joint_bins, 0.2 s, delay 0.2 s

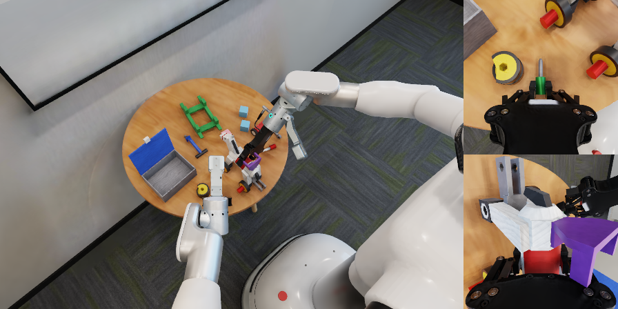R joints 56 23 -66 -64 -47 -55 29, 467 21 81, -2 71 -70, -1 70 71, 40. L joints -44 52 73 -97 -64 39 8, 444 152 19, 42 -33 -85, -62 -78 0, 13. Camera 134 358 932, 38 -33 -86, -64 -77 0

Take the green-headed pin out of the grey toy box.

128 128 128 128 128 128 128 0 128 128 128 128 128 128 128 101
